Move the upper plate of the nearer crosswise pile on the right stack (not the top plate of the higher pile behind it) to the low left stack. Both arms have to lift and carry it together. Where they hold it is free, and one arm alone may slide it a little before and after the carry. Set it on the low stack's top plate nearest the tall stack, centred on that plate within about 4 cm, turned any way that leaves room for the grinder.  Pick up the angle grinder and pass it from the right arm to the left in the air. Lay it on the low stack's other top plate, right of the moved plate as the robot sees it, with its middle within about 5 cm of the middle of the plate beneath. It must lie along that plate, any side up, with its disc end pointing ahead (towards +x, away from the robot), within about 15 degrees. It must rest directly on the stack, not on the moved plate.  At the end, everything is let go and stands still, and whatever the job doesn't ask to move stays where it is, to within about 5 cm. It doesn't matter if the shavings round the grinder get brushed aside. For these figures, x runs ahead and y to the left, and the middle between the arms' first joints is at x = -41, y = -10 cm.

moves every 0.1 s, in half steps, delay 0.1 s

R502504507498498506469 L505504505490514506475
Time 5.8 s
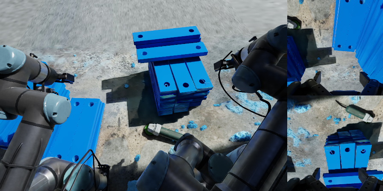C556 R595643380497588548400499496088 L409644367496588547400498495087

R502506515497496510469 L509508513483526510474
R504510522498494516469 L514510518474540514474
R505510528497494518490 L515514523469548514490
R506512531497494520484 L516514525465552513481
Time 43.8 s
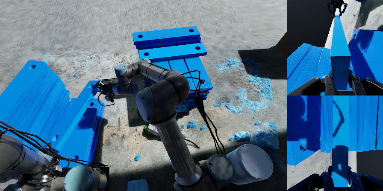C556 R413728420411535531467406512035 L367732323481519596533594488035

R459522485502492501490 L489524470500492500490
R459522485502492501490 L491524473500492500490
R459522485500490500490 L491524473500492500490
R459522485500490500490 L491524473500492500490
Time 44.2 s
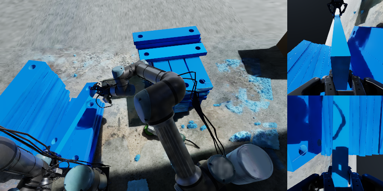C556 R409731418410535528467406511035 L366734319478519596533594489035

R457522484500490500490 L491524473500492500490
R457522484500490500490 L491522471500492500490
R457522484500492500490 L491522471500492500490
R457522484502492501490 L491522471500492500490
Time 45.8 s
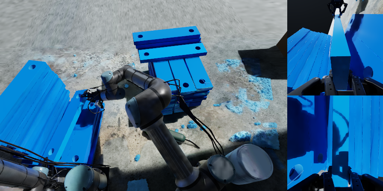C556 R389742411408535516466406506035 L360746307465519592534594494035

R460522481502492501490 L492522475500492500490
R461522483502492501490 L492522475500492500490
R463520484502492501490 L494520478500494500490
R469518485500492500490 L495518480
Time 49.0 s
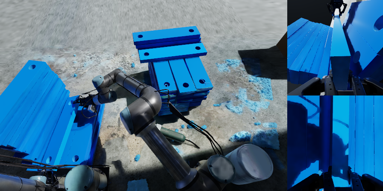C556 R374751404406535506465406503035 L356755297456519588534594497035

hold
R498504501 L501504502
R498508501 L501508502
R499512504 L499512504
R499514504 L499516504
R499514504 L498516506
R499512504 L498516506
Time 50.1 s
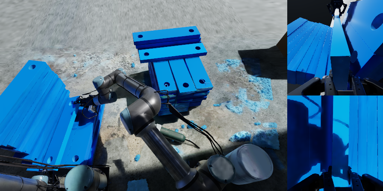C556 R374754404406535506465406502035 L356758298456519588535594497035

R499508502 L497510503
R499506502 L497510503
R499506502 L497510503
R500506500 L497510503
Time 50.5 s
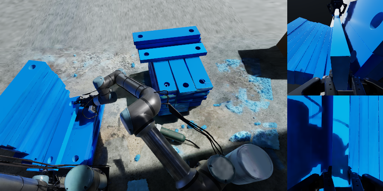C556 R374755405406535506465406502035 L356759298456519588535594497035

R500506500 L497508503
R500506500 L497508503
R500506500 L498508501
R500508500 L498508501
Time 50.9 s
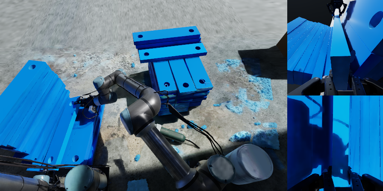C556 R374756405406535506465406502035 L356760298456519588535594497035

R500508500 L498510501
R500506500 L498508501
R500504500 L498506501
L498504501
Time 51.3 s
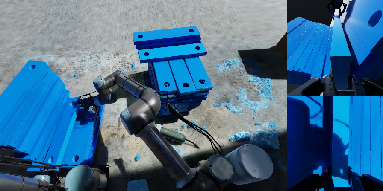C556 R374757405406535506465406502035 L356761298456519588535594497035

hold
hold
hold
hold
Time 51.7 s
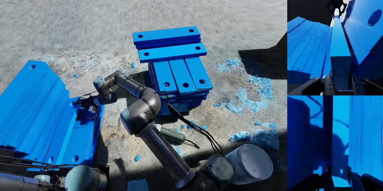C556 R374757405406535506465406502035 L356761299456519588535594497035

R500500500500502500516
R502500501500502500516
R502500501500502500516 L499500502
R504498501500502500516 L499502502
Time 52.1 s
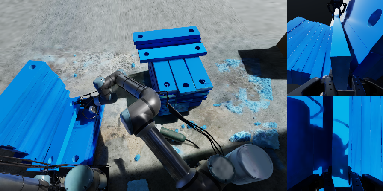C556 R374757405406534506466406502037 L355761299456519588534594497035

R515494500500502500510
R525490500 L500504500
R535488501
R543486501 L500504500
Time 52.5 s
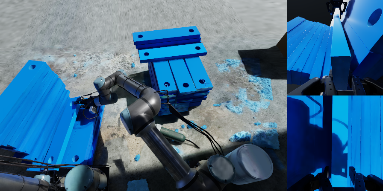C556 R375756404406534506466406503051 L355761299456519588534594497035

R546484500 L502504501502500509490
R548484500 L504506501502500515490
R548484498499504498500 L506508500503500521490
R549484497497506497500 L506508500502500523490
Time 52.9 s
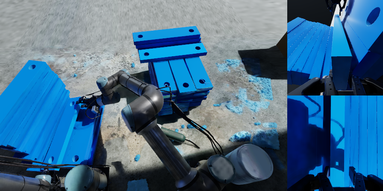C556 R380755404406534506466406503050 L355762299456517588532595498035

R547486494493508494528 L506506500502500523490
R548488492489512493528 L507506498502500523490
R548490492486516490528 L507506498503500521490
R548492490483520487527 L507506498501500519490
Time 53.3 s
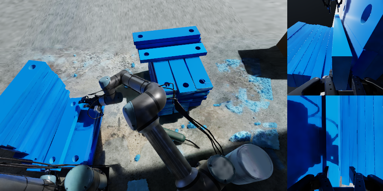C556 R385753403407536507464407506058 L356763299454512588522598498035

R547494488481522485513 L506506500501500519490
R548494484479526484500 L504506499502500517490
R546496481478526482500 L504506499502500517490
R547496480476526481500 L504506499502500517490
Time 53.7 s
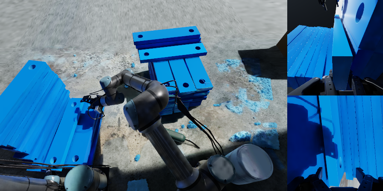C556 R391752402410542512460410516078 L357764299454508588514599499035

R547496480476528481500 L504506499502500517490
R547496480476528481500 L504506499502500517490
R547496480476528481500 L504506499502498517490
R547496480476528481500 L504504499502498517490
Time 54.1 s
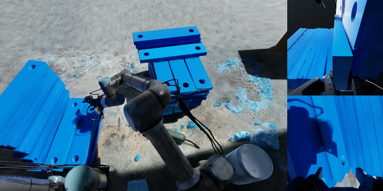C556 R396751399415550517456415529078 L357765299454504589507600500035

R546496481478528482500 L502504499501498513518
R546496481478526482500 L502502499500500508518
R546496481478526484500 L501500498500500506518
R544496483479524484500 L501500498499500502518
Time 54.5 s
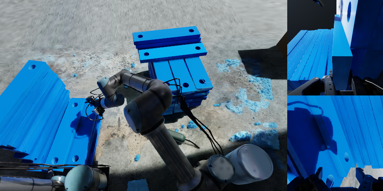C556 R400751397421557521454421541078 L357765299453501588501600500035

R540498484481522487500 L497500487499496502518
R537498485483520487500 L492500475500490500500
R533498486485518488500 L491500464500486500500
R530498487487518488500 L489500458500484500500
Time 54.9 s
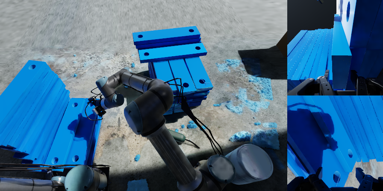C556 R405751395427564523454429553078 L357765298452500588500600500053

R528498489487516488500 L488498453500482500500
R525498490488514491500 L488498453498482499500
R523498490490512491500 L490486462493486496500
R521498493492512492500 L493476471488488492500
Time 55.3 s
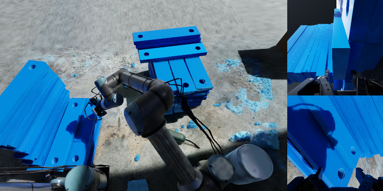C556 R408750393431569524455434560078 L356765293446500584500600500053

R519498493491510494500 L495466482482494489500
R518498495491510494500 L498458491479496486500
R516498494493508494500 L501454498476498483525
R516498496493508494500 L502452501476500483525
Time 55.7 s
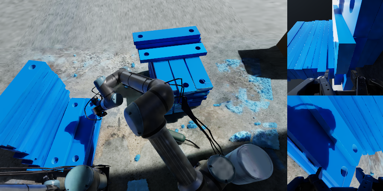C556 R411750392434571524455437564078 L355762290444508582505600493053

R513496497495508495500 L503452505474502483525
R513496497495506495500 L503452505474502483525
R511498499497506497500 L501464502480502488519
R509498498497504497500 L501464502480502488500
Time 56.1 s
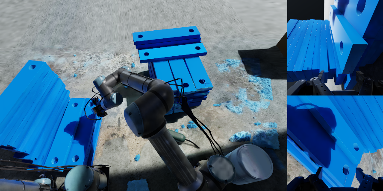C556 R412750391436573524456440567078 L355756291445521581512598483076

R508498500 L501468502482502489500
R507498498499504498500 L501470502484502490500
R506498500 L501470502484502490500
R506498500499504498500 L501472502484500490500
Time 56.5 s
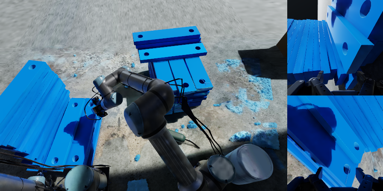C556 R413750391437574523456441568078 L355753291447529579516596476078

R506498500 L501472502486500490500
R509500498 L501476502488500492500
R506498500499504498500 L501478502488500492500
R506498500 L500480500489502493500
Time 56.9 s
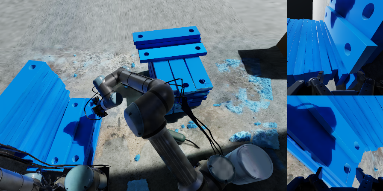C556 R413750391438574524457442569078 L356749291448536578520593470078

R506500500 L500480500489502493500
R506500500 L500482500489502495500
R506500500 L500482500491500495500
R506500500499502498500 L500484500491500495500
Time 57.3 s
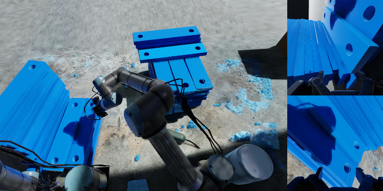C556 R413750391438575524457442569078 L356747292450541576523591466078

R506500500 L500486500493500496500
R506500500 L500488500493500496500
R506500502 L500488500493500496500
R506500502 L500490500495500497500
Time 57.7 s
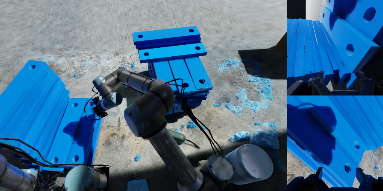C556 R414750391439575524457443570078 L356746292451544575524590463078

R504500501 L500490500
R504500501 L500490500495500497500
R504500501499502498500 L498490499
R506500502 L498490501
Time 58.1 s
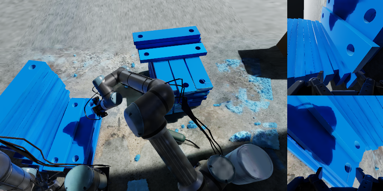C556 R414750391439575524457443570078 L356745292452546574526589461078

R506500502 L498490501494500498500
R506502500 L500492500
R506502500 L500492500494500498500
R504502501 L500494500
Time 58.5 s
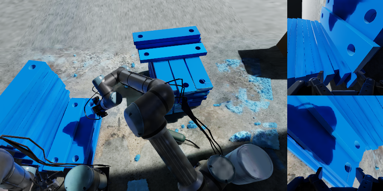C556 R414749391439576523457444570078 L356744292452548574526588460078

R506502500499504498500 L500494500
R509502498 L498496499
R506502500
R506500500
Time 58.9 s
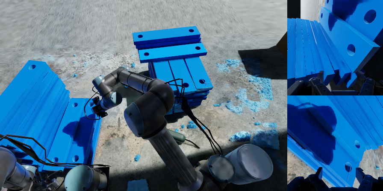C556 R414750390440576523457444571078 L356743292453550573527587458078

R506500500
R504500499
R504500499
R504500501
R504500501
R504500501
R504500501
R504500501
R504500501
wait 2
